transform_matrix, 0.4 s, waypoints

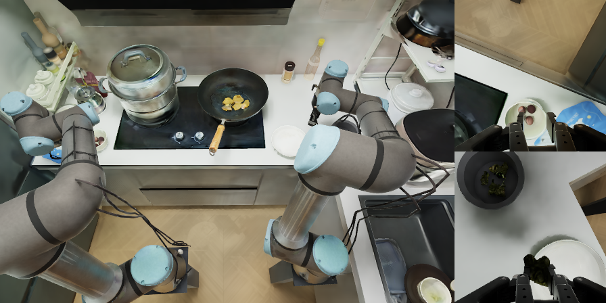R 574 -370 135, 0 0 -100, -86 52 0, 25. L 491 649 194, 21 0 -98, -33 94 -7, 34. Camera -97 48 1067, 50 -2 -87, -5 -100 0
right matrix: -0.515 -0.857 -0.002 0.574 -0.857 0.515 0.005 -0.370 -0.003 0.004 -1.000 0.135; gripper: 0.025
left matrix: -0.921 -0.328 0.210 0.491 -0.336 0.942 0.000 0.649 -0.198 -0.071 -0.978 0.194; gripper: 0.034

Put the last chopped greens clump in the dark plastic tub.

right matrix: -0.511 -0.860 0.004 0.572 -0.843 0.500 -0.199 -0.532 0.169 -0.105 -0.980 0.088
left matrix: -0.921 -0.329 0.210 0.492 -0.336 0.942 0.000 0.649 -0.198 -0.071 -0.978 0.195
